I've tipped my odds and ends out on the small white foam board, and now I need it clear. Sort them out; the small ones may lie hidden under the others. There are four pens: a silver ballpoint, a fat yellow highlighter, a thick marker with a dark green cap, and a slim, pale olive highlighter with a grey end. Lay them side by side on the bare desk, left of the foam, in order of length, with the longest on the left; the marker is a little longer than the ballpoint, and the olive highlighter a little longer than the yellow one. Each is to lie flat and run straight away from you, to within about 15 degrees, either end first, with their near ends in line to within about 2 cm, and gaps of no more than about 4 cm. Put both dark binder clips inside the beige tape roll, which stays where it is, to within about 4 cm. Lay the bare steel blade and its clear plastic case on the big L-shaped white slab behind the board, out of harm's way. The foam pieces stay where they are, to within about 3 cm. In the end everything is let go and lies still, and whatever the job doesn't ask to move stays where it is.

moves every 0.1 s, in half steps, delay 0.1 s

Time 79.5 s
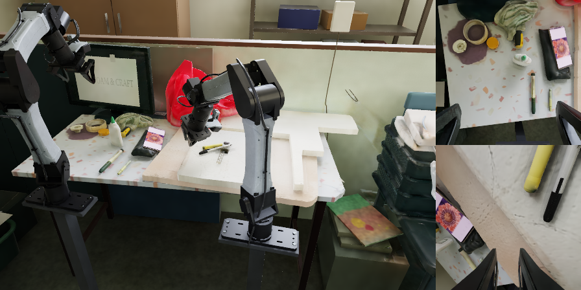C530 R480630486467586539547551428024 L386580507508589545598502479098

R592470502510526502500
R592474500508526500500
R590476498508526500500
R590476498508524500500
R592478496506524500500
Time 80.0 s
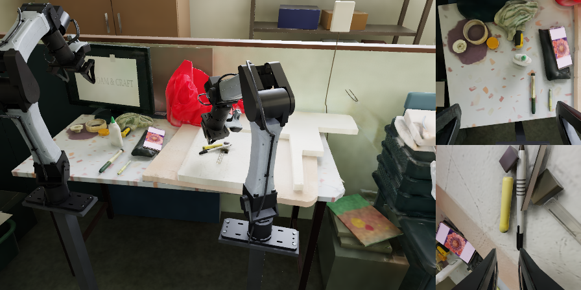C530 R497630486475586544534551421024 L386580507508589545598502479098

R586478496506522500500
R558480495508516500500
R548484495508510500500
R544486497508508500500
R546486499508508500500
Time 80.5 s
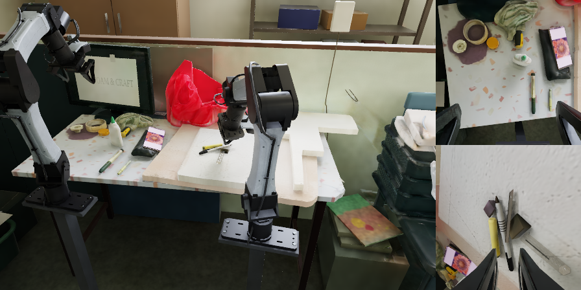C530 R511630487481587546523549416024 L386580507508589545598502479098

R538484499508506500500
R524480499510502500500
R514486502510500500500
R506490504510498500500
R506494506510498500500
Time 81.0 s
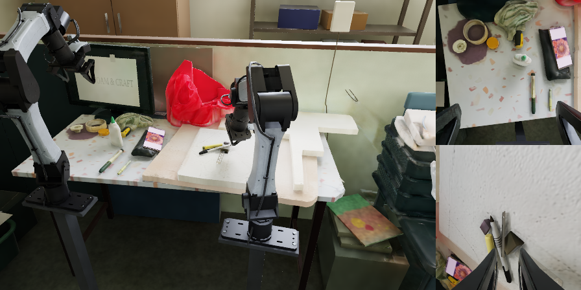C530 R515631487483587547521549416024 L386580507508589545598502479098

R506500506508498500500
R508504504506500500500
R508508504
R506508502
R506502500
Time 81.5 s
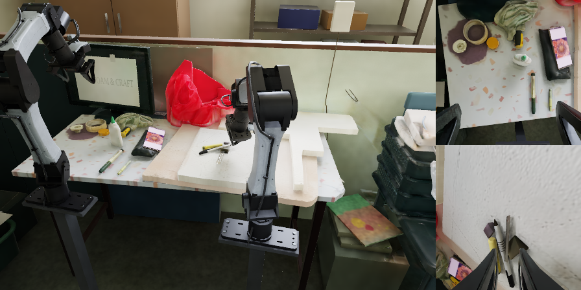C530 R515632489483586548521551416024 L386580507508589545598502479098

R504498498
R504496498
R506496498
R504494500
R504494498
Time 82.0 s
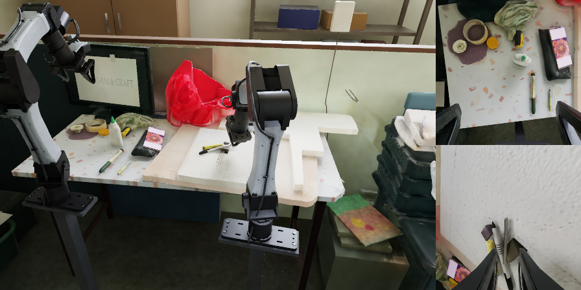C530 R516633489483586548521551416024 L386580507508589545598502479098

R502490500
R502490500
R500488502
R500490502
R500494500
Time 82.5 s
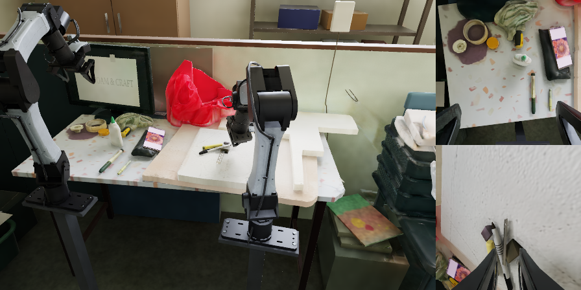C530 R516632489483585549521552417024 L386580507508589545598502479098

hold
hold
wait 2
R498514504498500500495
R498526508498500500495
R496536512
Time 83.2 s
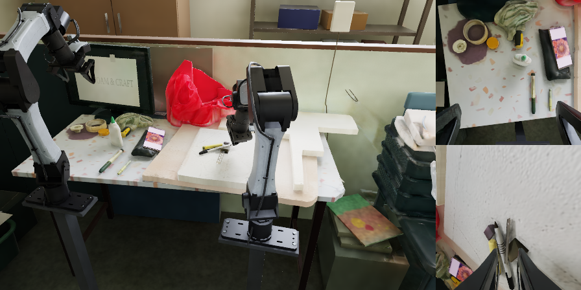C530 R516632490483584552521555419019 L386580507508589545598502479098

R496544510492500500500
R496542504490500500500
R496538504492500500500
R496534506494500500500
R496534504492500500500
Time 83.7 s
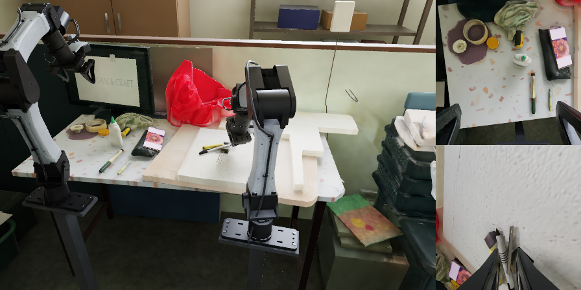C530 R516636492483584552521555419019 L386580507508589545598502479098

R496536502492500500500
R494534504494500500500
R494532504494500500500
R494532504494500500500
R496528502494502500500
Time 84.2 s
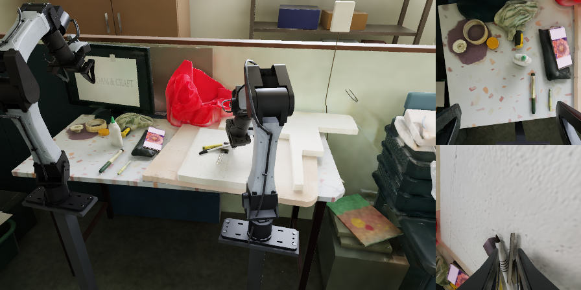C530 R516638494483583552521555419019 L386580507508589545598502479098

R496526498492502500500
R496524496492502500500
R498522498492500500500
R498522496492502500500
R496522498492500500500
R498514498
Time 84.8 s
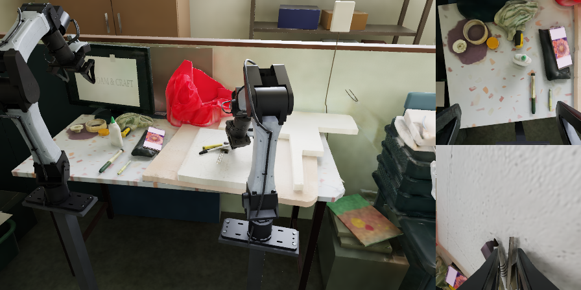C530 R516640494483585551521553418019 L386580507508589545598502479098

R500506500
hold
hold
R498502502500504500492
R498502504498506502492
R498502506500506502493
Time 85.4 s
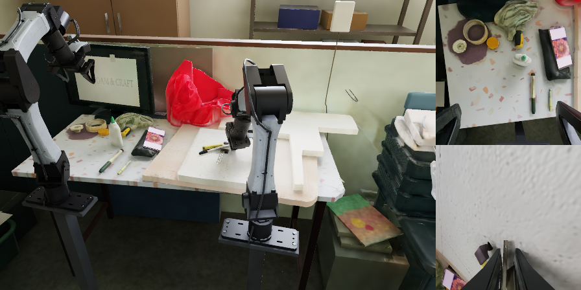C530 R516642494483585549519552417012 L386580507508589545598502479098

R498502506500506502500
R498502508500506502500
R498502508500508504500
R498502508500506502494
R498502506500504500494
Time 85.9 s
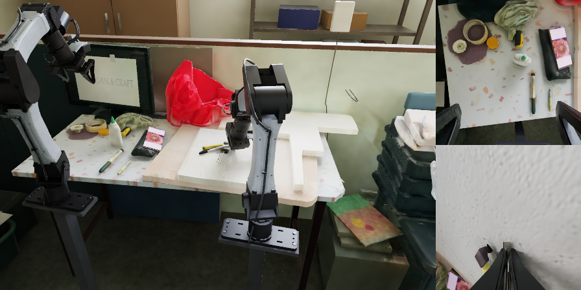C530 R515642494483585550514552416003 L386580507508589545598502479098

R498502504
R498502504
R498502504
R498474510504498498498
R498446516508498500498
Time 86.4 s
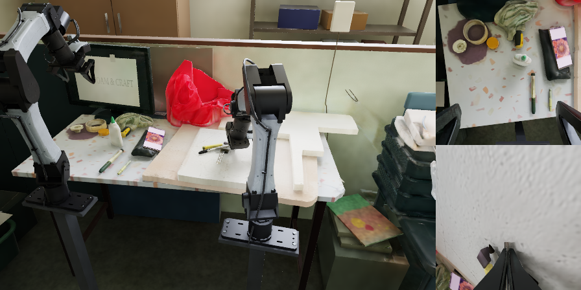C530 R515641494483586548513551415003 L386580507508589545598502479098

R500424512510498500498
R500406512514498500498
R500418510516498500498
R500430516518498500498
R500448514516498500498
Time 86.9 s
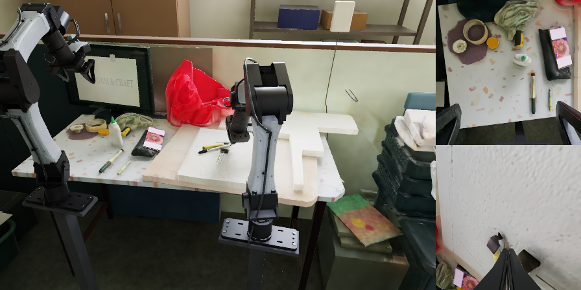C530 R515635494483586548513550414003 L386580507508589545598502479098

R500458510512498500498
R500460510512498500498
R500458510512498500498
R500462510512500500498
R500474506508500500498
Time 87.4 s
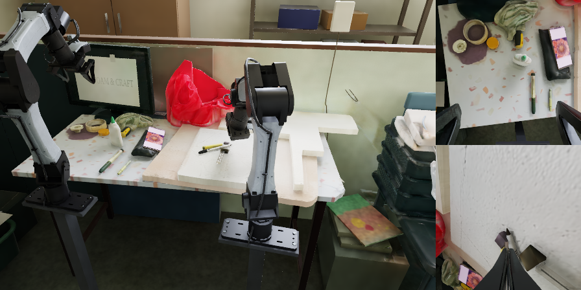C530 R515631495483584551513553416003 L386580507508589545598502479098

R502490502
hold
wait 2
R518504514 L520508497
R531504531500502496498 L540514493
R547510547500504496498 L560522486498500498500
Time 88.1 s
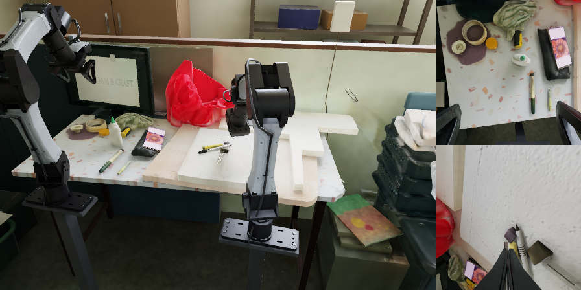C530 R516627497483582554514557419003 L390582507509589544597502476098

R557524553496506496498 L566524482496494498500
R563532554494506496498 L569524480498490498493
R561528556496504496498 L568526482498488498493
R559526558496504496498 L566526482498486498494
R559526558496504496498 L564526484498486498500
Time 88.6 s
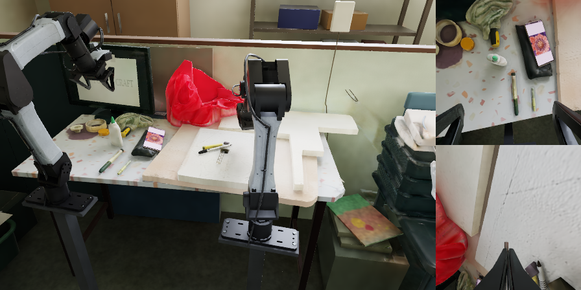C530 R529628509490582556511557418003 L407587503512590541596500472091

R559530556496504498498 L564526484498486498495
R561532554494504498498 L564530486498486498500
R561534554494504498498 L566534490496486498495
R559534554494504498498 L568538490494486500500
R559536554494504498498 L570538490494486500495
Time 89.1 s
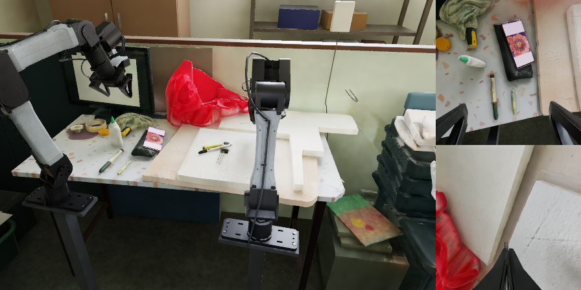C530 R541629522495582557510557419003 L423592499514590540596498472083

R561536554494504498498 L570538490496486500500
R563538554494506498498 L568536490498486500494
R563540554494506498498 L568538490498488500500
R561548554494506498498 L568536490496488500495
R559554554494506496498 L570538490496490502500
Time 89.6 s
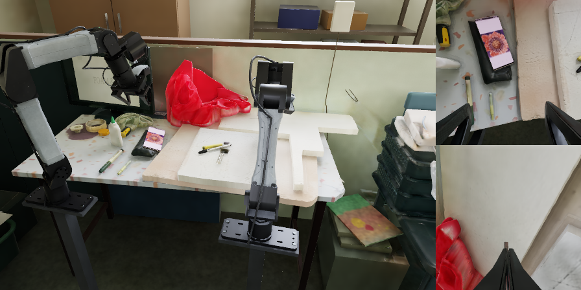C530 R552630535499581558508558419003 L440598495515591538596496472075

R543572541494504498498 L574532492498490500495
R527586531492504500498 L578522494502490496500
R516574514492502500498 L580514496502490494495
R512554506492502500498 L580514496502490494500
R510536502 L582516496502490494495
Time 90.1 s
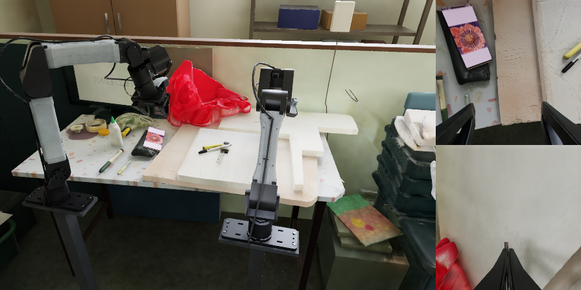C530 R556638541501582557508557418003 L456606492514593534596496473067

R510530502 L582518494502492496500
R508534498 L582518494502492494495
R508536498 L584518496502492494500
R506532498 L584518494502492494495
R506522498 L584520494502494496500
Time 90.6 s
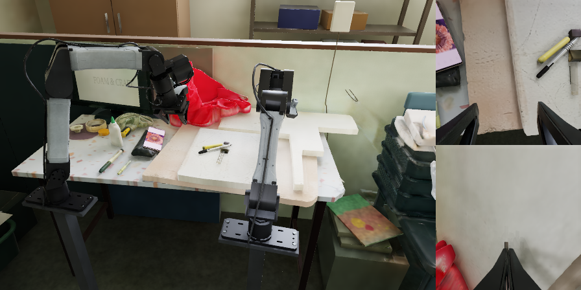C530 R557640541501583555508555417003 L473612489515593533596494473059

R506508500 L584520492502494496495
R506500500 L584522492500494496500
L582522492500494496495
L580524490500494496500
L580526488500494496495
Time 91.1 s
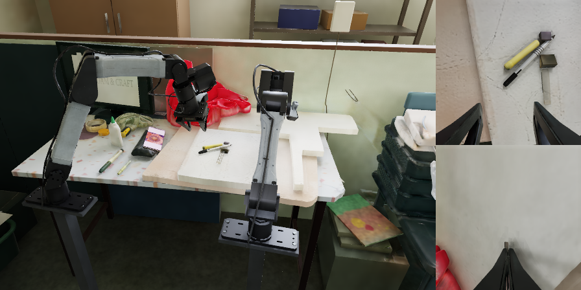C530 R558641541502583555508555417003 L490618486517593531596492473052

L578528488500494498500
L554520493
L546520497
L540518499502494498500
L542518499
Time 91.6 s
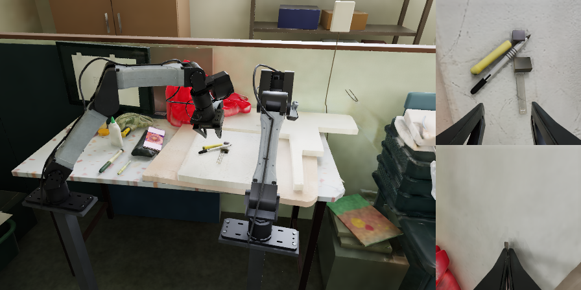C530 R558641541502583555508555417003 L502622484518594530596490474049

L534522497
L526524501502496500500
L518522504
L514520506
L516518508
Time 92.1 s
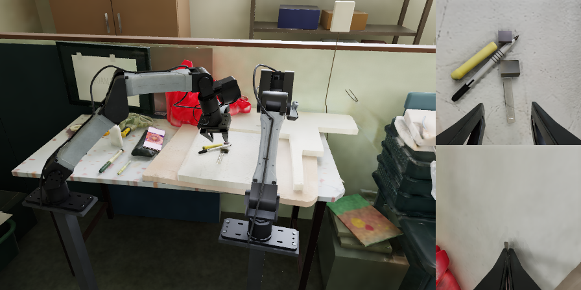C530 R558641541502583555508555417003 L506626484518594530596490474049

L514522508
L514522508
L512520508
L508518506
L506514506
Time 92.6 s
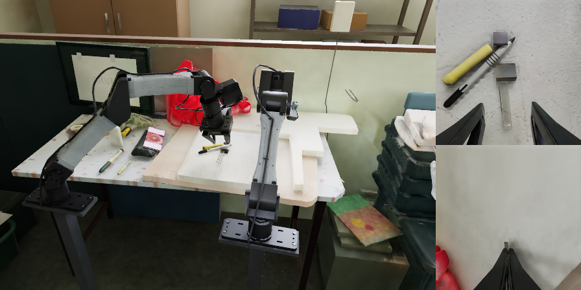C530 R558641541502583555508555417003 L508629484518594530596490474049

L506510506
L506508506
L504506506
L504502504
L502498502
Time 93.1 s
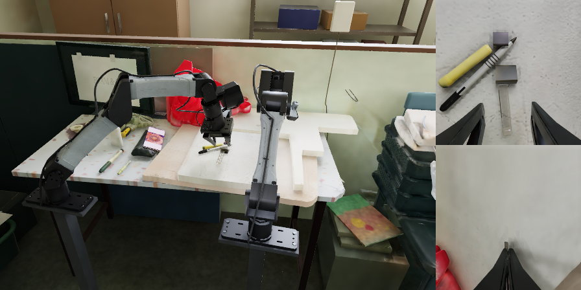C530 R558641541502583555508555417003 L508630485517594531596490475049

L502496502
hold
hold
hold
hold
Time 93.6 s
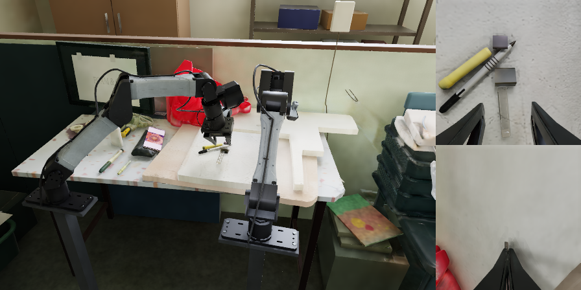C530 R558641541502583555508555417002 L509630485518593532596490476049

L496512506498498502495
L494524514498496502495
L498532516498494502500
L496542514498494504500
L492550516498494506500
L490550516498496506500
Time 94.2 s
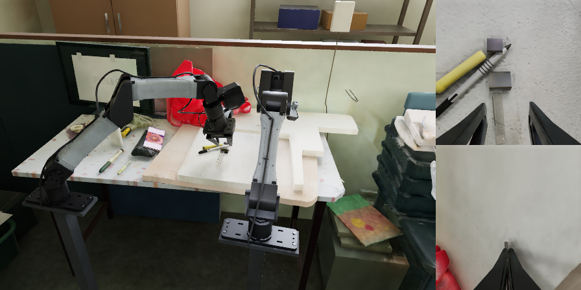C530 R558641541502583555508555417002 L511633486520593532596487477044

L488540514498496508500
L486536516498496508500
L488534518498496506500
L488526518
L488524518
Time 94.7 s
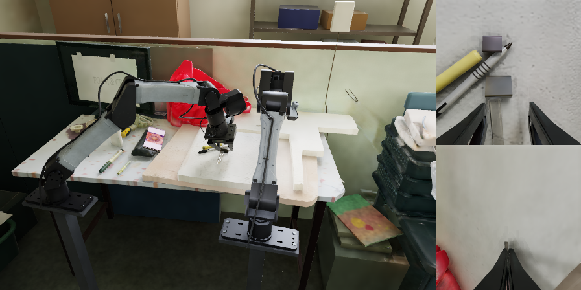C530 R558641541502583555508555417002 L512636487519593532597488477044

L486530516498498506500
L488532516498498506500
L488532516498498506500
L486530514498498506500
L484524514498498506500
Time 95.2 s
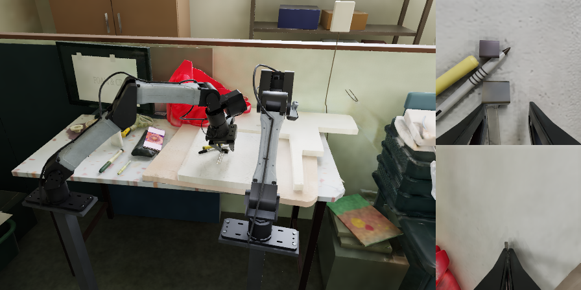C530 R558641541502583555508555417002 L513637488520592533597487477044

L482524512498498508500
L482524512498498508500
L482524512498498508500
L482524512498498508500
L484522510498498506500
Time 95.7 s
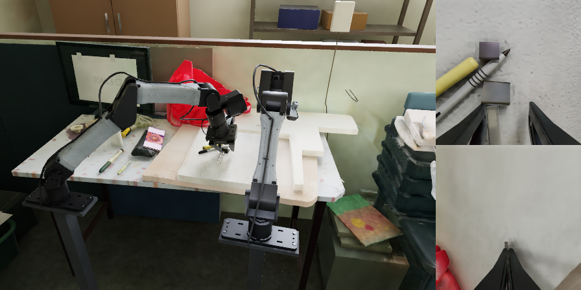C530 R558641541502583555508555417002 L513638488520592533597487478044

L486520508498498506500
L488514508
L498502502
L498502502
L498502502
L498502502500500502478
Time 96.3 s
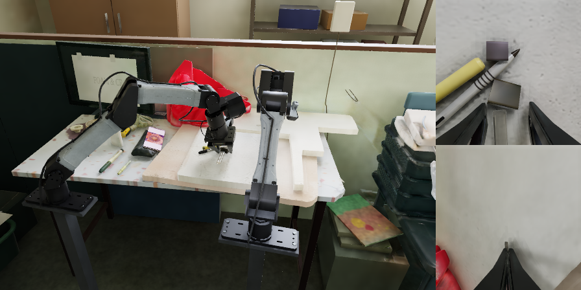C530 R558641541502583555508555417002 L511640489518593532597489478044

L498502502500500502478
L502502500498502500489
L504502496498502500492
L504502496498502500492
L504502496498502498492
L504478492
L502456486500502494490
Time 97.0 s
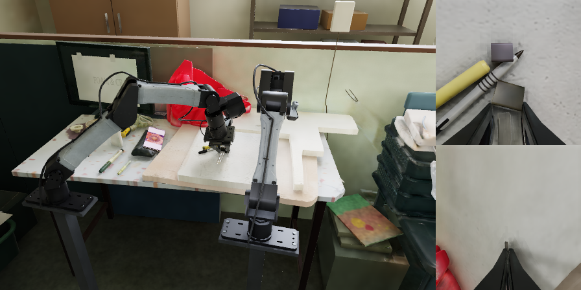C530 R558641541502583555508555417002 L510640490516593533597490479030

L505434480500502490490
L503416476502502488490
L507416478502502488490
L512418484502502484490
L520420489505500480490
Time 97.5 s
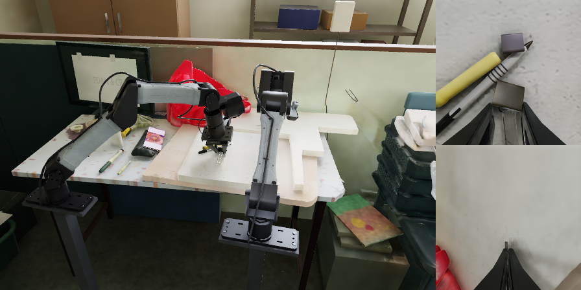C530 R558641541502583555508555417002 L508639489512594531598494479030

L518428486504500482490
L518428488504500482490
L518428488504500482490
L514434488504502484490
L510444488502502486490
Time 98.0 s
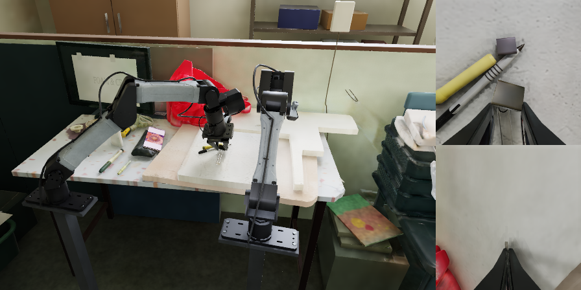C530 R558641541502583555508555417002 L509634488516593532597491479030

L506464494502500492490
L502490498
L500510500
L498516500
L498514500
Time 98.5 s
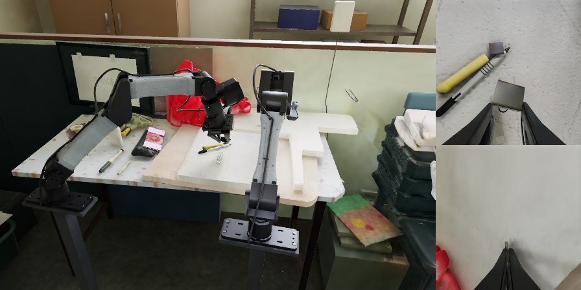C530 R558641541502583555508555417002 L510628487521592533597486479030

L498514500
L498514500
L498514500
L498514500
L498514500
L498512500
L498512502
L498512502
L498512502
L498512502
L498510502
L498506500
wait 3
R498502500 L482502512500504502490
R498506500 L465502521500506502490
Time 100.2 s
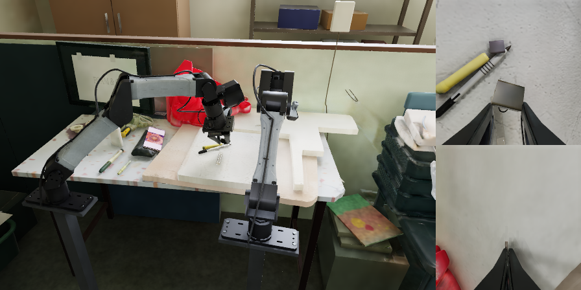C530 R558641541502583555508555417002 L510631487519593532597488479030

R500506500500500502514 L443490533500512504490
R498506498498500502513 L435452546502516496490
R498496498500500500509 L422440558502520496490
R498482498502500500500 L426450558500522496490
R498462498506500500500 L431456548500526498490
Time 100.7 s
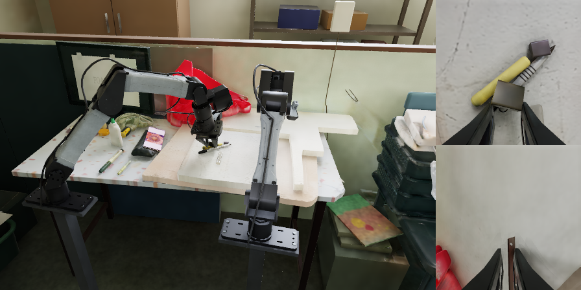C530 R558641542502583556508556417014 L494636495514594530596495471030

R498442498510500498500 L433458542500526498490
R498418498514500498500 L435456540500528498490
R498394496518500496500 L435456542500528496490
R477402479512496496500 L435456544500528494490
R455424461502494498500 L435458544500528496490
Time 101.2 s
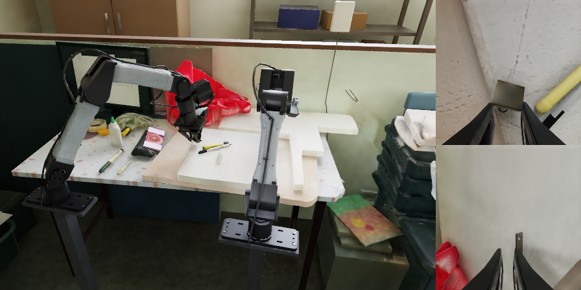C530 R558633542503580560508559420014 L480636503512596526592500460030

R437454444490492498500 L435458542502528496490
R424472440484488498500 L435460542502528496490
R418478440484488496500 L435460542502528496490
R424472440486488496500 L437460544502528494490
R430466440488490494500 L435462542502528494490
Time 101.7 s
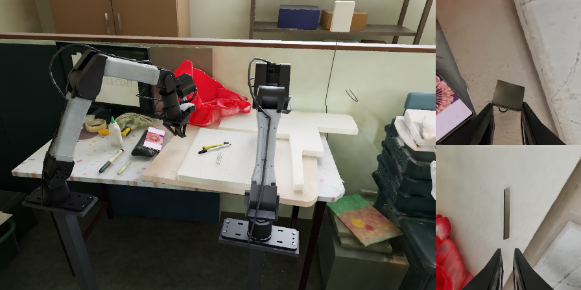C530 R544631531498587549514549414014 L465636512510597523586503449030

R432466440488490494500 L433462540502528496490
R430468440486490494500 L435462540504528496490
R430472438486490494500 L433462538504528496490
R432474440486492496505 L433464538502530496490
R434474438486492496505 L431464538502530498490
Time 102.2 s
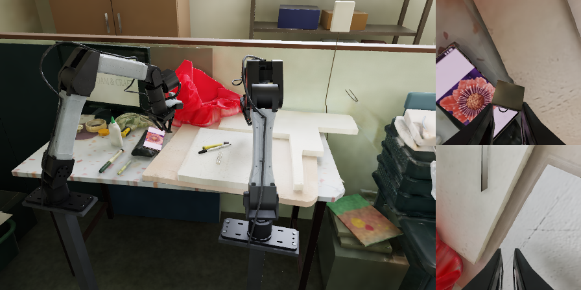C530 R528630519495593536525536410017 L448636522508598519578506437030

R434474438486492496500 L433464540504530496490
R434474438488492496500 L437462542506528496490
R432474438488494496500 L437462544506528496490
R434474436486494496500 L439462546506528496490
R434476436486494496500 L441460553506528494490
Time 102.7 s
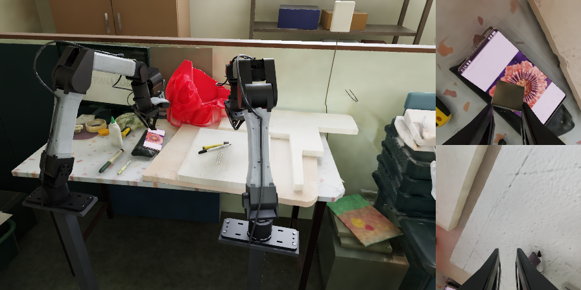C530 R514629508494598521533522408019 L432635528506599516568508427030

R435474442488494496500 L443464555506530496490
R435470444490494496500 L441474555506530496490
R435466448490494498500 L439484552504530498490
R433464452492494498505 L437486550502528498490
R431466456494494500505 L437484550504528498490
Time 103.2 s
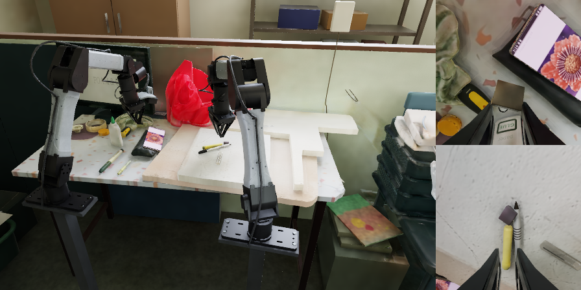C530 R500629496495600507541508409022 L417634537505599514558509419030

R429478454492494500500 L435482548506528498490
R429486450490494500500 L435482546504528498490
R445508465494498500500 L433482544504528498490
R461530477 L431482544506528498490
R482530484 L429484542506528500490
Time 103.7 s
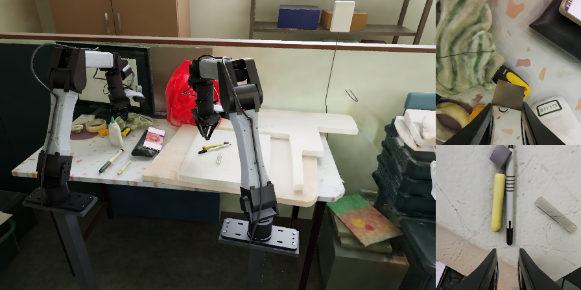C530 R489628490495600504546506411023 L402635543503599512547510412030

R495522480494504498500 L427482540506528500490
R496512484494504500500 L425482540506526500490
R496510486 L423484540506526500490
R496510484 L421484540506526502490
R496510486 L421486540506526502490
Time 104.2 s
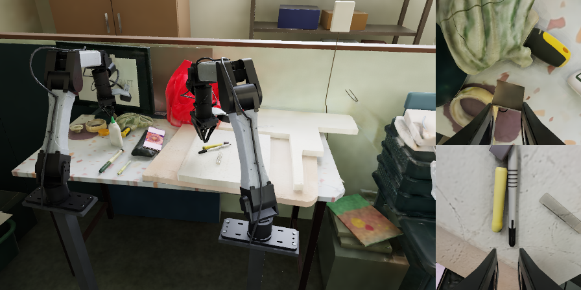C530 R489630489496600503545504411023 L386634550502599512534510407030

R496506488 L421488540506526504490
R496502492 L419492540506526504490
R498502494 L425508538506526504490
R498500498 L431520534506526504490
L455516523504520502490
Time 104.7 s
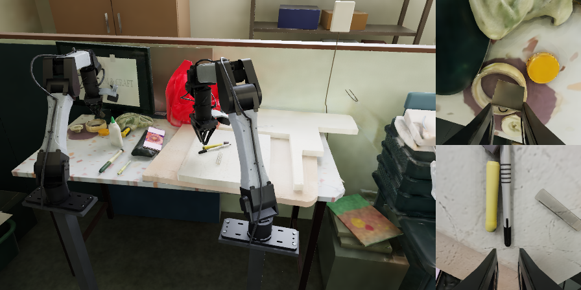C530 R489632488496600501544503410023 L370638555499599510520510403030

L476520515504516502490
L490520516508514500490
L494526512506512500490
L496526500502508500490
L496510504504506498490
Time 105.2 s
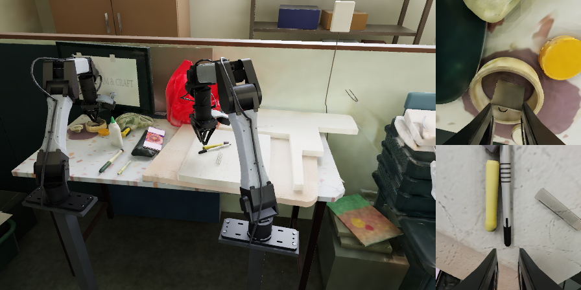C530 R489632488496600501544503410023 L367645557498599512513512402030

L498506502
L498502506
L498504504
L498504504
L498506504
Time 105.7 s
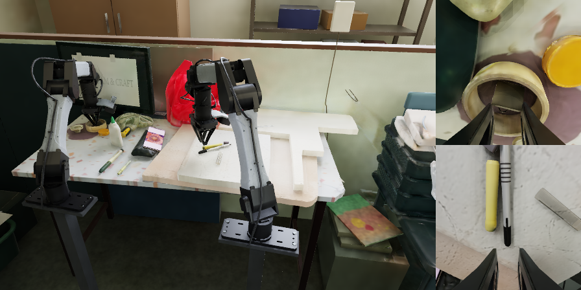C530 R489632488496600501544503410023 L367649557498599512511512401030

L498508504
L498504504
hold
hold
hold
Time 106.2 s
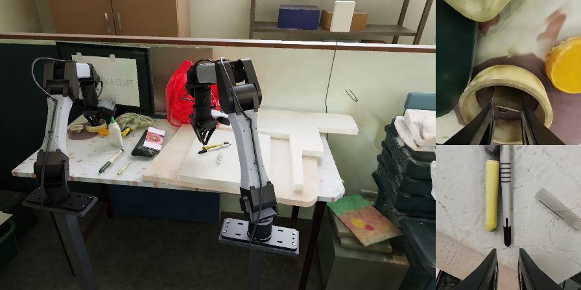C530 R489632488496600501544503410023 L367650557498599512511512401030

hold
hold
L500496502
L500496500
L502496500
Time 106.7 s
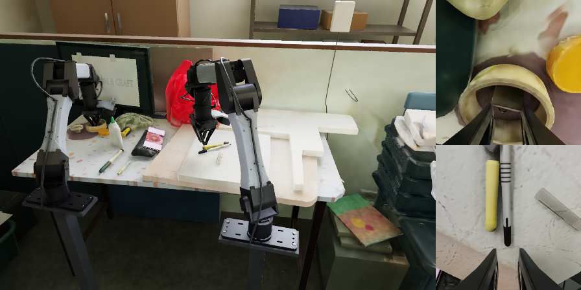C530 R489632488496600501544503410023 L367651557499599512511512401030

L502494500
L502494500
L502494500
L502494500
L502494500
L502494500
L502494500
